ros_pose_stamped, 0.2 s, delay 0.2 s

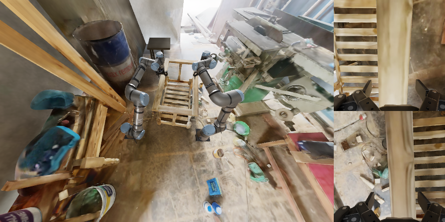R 604 -379 553, -6 -3 -100, 18 98 -4, 87. L 660 80 524, 6 -4 -100, 12 99 -3, 87. Camera -329 -19 1390, 49 2 -87, 3 -100 -1
right_pose: {position: {x: 0.6039, y: -0.3795, z: 0.5531}, orientation: {x: -0.091, y: -0.995, z: 0.015, w: 0.026}}
right_gripper: {position: 0.0870}
left_pose: {position: {x: 0.6598, y: 0.0800, z: 0.5245}, orientation: {x: 0.061, y: 0.998, z: -0.017, w: 0.029}}
left_gripper: {position: 0.0875}

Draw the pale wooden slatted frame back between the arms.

right_pose: {position: {x: 0.6119, y: -0.3704, z: 0.5456}, orientation: {x: -0.073, y: -0.997, z: 0.014, w: 0.021}}
right_gripper: {position: 0.0875}
left_pose: {position: {x: 0.6597, y: 0.0798, z: 0.5246}, orientation: {x: 0.061, y: 0.998, z: -0.017, w: 0.029}}
left_gripper: {position: 0.0874}
